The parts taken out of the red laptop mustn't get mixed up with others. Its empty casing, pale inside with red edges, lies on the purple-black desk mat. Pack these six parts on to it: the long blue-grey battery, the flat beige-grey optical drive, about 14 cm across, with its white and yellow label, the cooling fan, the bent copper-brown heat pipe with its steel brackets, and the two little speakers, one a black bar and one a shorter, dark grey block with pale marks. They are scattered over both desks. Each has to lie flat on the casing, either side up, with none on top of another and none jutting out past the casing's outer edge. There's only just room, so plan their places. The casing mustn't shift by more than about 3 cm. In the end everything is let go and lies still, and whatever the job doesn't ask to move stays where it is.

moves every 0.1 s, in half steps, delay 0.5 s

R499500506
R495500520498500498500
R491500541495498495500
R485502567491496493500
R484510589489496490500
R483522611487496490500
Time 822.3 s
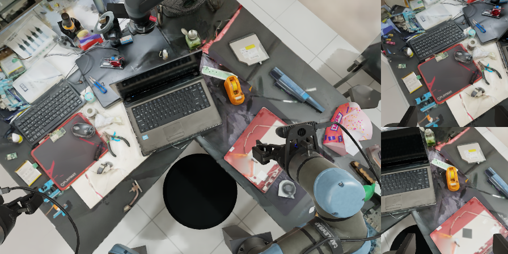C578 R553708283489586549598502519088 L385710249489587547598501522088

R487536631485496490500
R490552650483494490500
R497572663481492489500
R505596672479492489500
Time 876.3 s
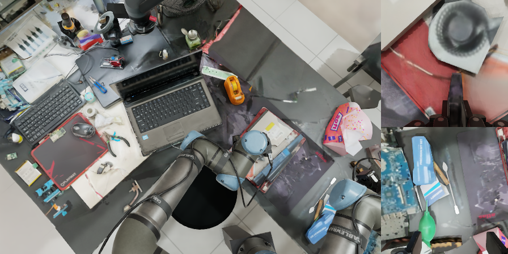C578 R632747245500600500445500584076 L544810284500600499521500402020

L502464502
L500464500
L500476500
L500488500
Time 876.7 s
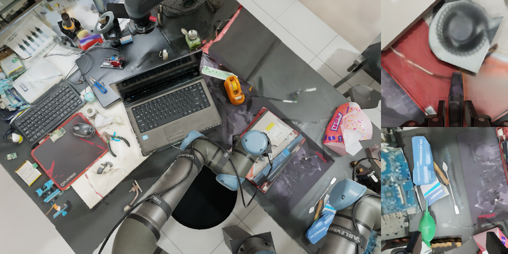C578 R632747245500600500445500584076 L544809284499600499521500402026

L502498502
hold
L490496503500498498500
L453492508500492500500
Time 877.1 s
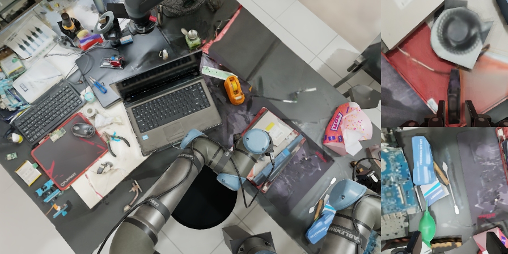C578 R632747245500600500445500584076 L544803284499600499521500402026

L399486513500484500500
L349478514502476500500
L308476505502468500500
L280478487502464500500
L263484465500460500500
L262492436500458498500
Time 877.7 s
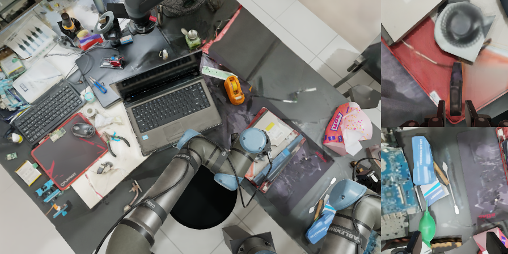C578 R632747245500600500445500584076 L539802284500600499524499403026

L272500411500456498500
L291510390500456500500
L317520377500458500500
L348528371500460500500
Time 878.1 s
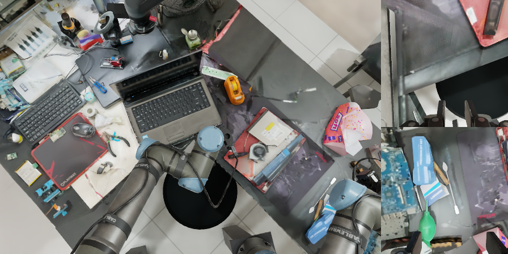C578 R632747245500600500445500584076 L505798284499600500543500410026

L381532375502464500500
L414530390502470500500
L441526415502478500500
L465516447500486500500
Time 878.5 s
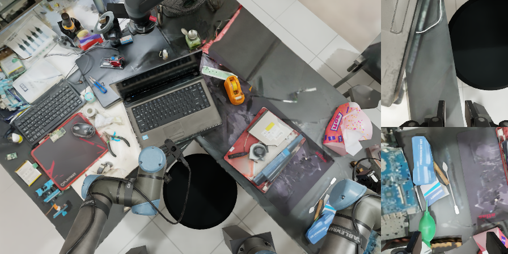C578 R632747245500600500445500584076 L464799267500600499565499424026

L487508478
L497502496
hold
hold
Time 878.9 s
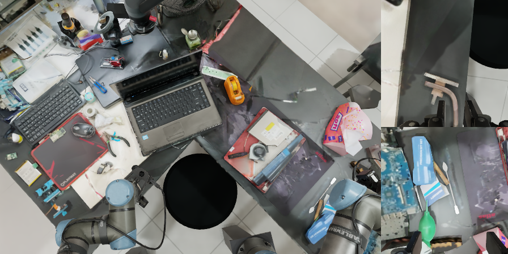C578 R632747245500600500445500584076 L444804246500600500580500440026

hold
L500506500
L500512500
L500516500
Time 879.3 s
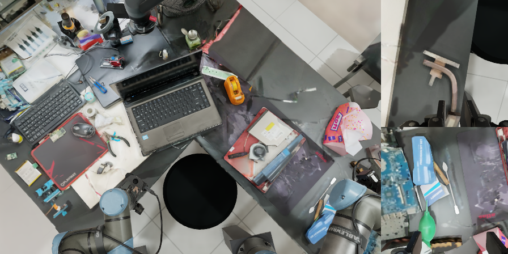C578 R632747245500600500445500584076 L441806241500600500583500444026

L500516498
L500514498
L500512498
L500510500
L500510500
L500510500
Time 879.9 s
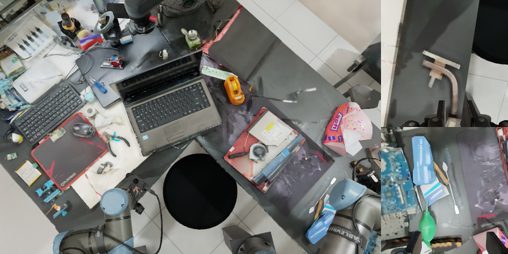C578 R632747245500600500445500584076 L441808241500600500583500444026

L500508500
L500508500
L500506500
L500506500
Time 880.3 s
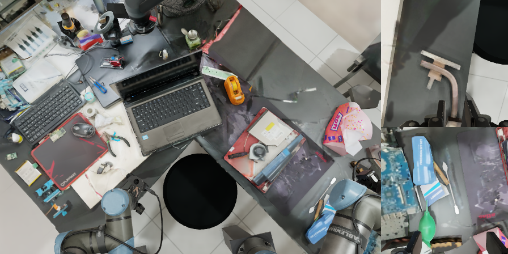C578 R632747245500600500445500584076 L441810241500600500583500444026

L500506500
L500506500
L500506498
L500506500
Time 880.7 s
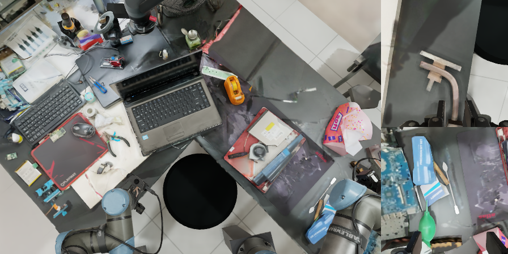C578 R632747245500600500445500584076 L441811241500600500583500444026

L500506498500502500500
L500506500
L500506500
L500506500
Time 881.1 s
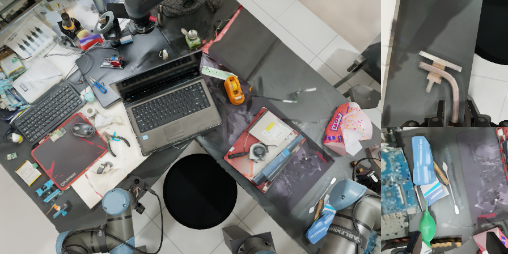C578 R632747245500600500445500584076 L441812241500600500583500444026

L500504500
hold
hold
hold
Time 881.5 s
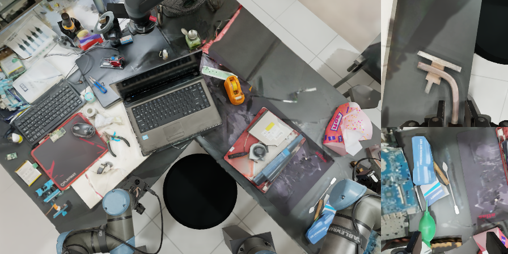C578 R632747245500600500445500584076 L441813241500600500582500443026

hold
L500500500500500500474
L500500500500500500474
L500500500500500500474
L500500500500500500490
L500500500500500500490
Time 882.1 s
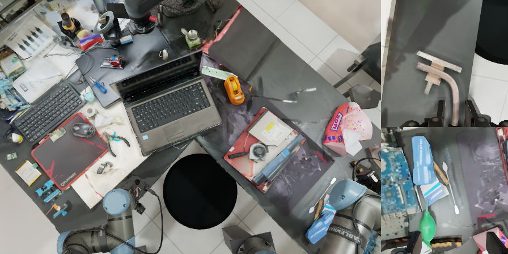C578 R632747245500600500445500584076 L441814241500600500582500443026

L500500500500500500490
hold
hold
hold
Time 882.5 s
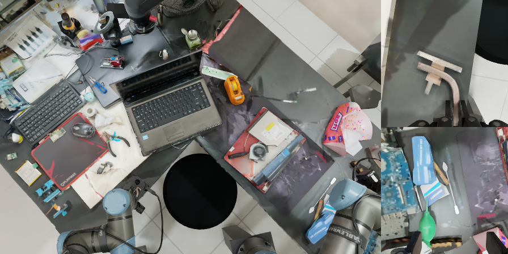C578 R632747245500600500445500584076 L441814241500600500582500443010

hold
L500488500
L500476500
L500466500
L500466500
L500466500
L500466500
L500470500
L500482500
L500492502
